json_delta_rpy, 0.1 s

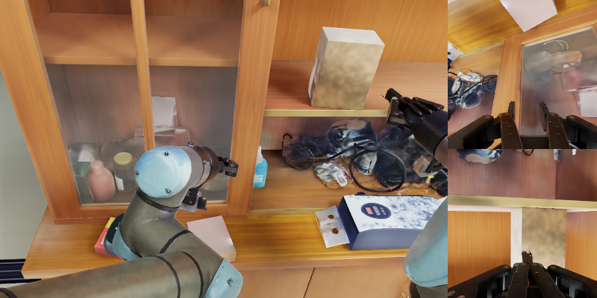R 644 -428 452, 98 22 0, -22 98 0, 0. L 640 -64 280, 75 -34 -56, 39 92 -3, 37. Camera 4 1 816, 78 -10 -62, -8 -100 6

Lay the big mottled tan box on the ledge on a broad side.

{"right": {"position": {"x": 0.7, "y": -0.5, "z": -0.6}, "rotation": {"roll": 0.0, "pitch": 0.0, "yaw": -0.3}}, "left": {"position": {"x": 3.0, "y": -18.5, "z": 14.8}, "rotation": {"roll": -1.2, "pitch": -2.7, "yaw": -0.4}, "grip": 0.34}}
